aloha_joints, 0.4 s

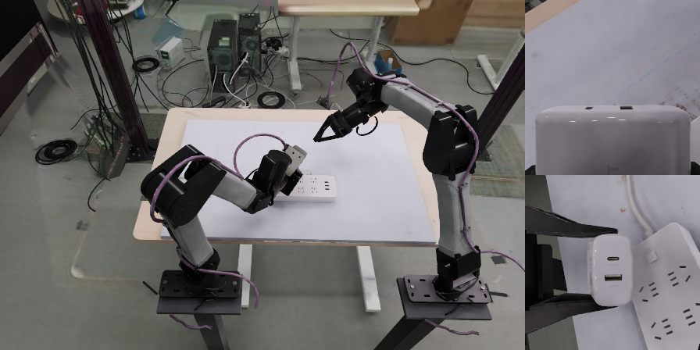R joints 23 125 114 -67 -55 -25, 367 -3 212, -22 80 -56, 72 -26 -64, 64. L joints -43 85 28 32 -17 9, 322 83 139, 83 -37 -42, -50 -82 -27, 50. Camera -373 148 914, 65 1 -76, 2 -100 0
[-0.745, 1.490, 0.480, 0.558, -0.294, 0.165, 0.56, 0.404, 2.190, 1.991, -1.169, -0.956, -0.431, 0.72]

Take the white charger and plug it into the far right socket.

[-0.756, 1.464, 0.491, 0.615, -0.292, 0.161, 0.08, 0.403, 2.200, 1.990, -1.200, -1.010, -0.450, 0.71]
